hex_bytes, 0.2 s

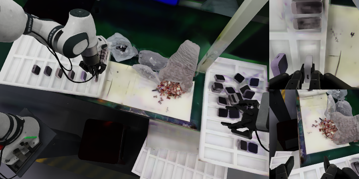R 359 650 122, -59 76 28, 43 0 90, 66. L -207 797 365, -4 97 -24, 99 0 -16, 16. Camera 853, 0 94 34, 100 0 0

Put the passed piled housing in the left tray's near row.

7FD7FE803800800800414800800800800800800FFF
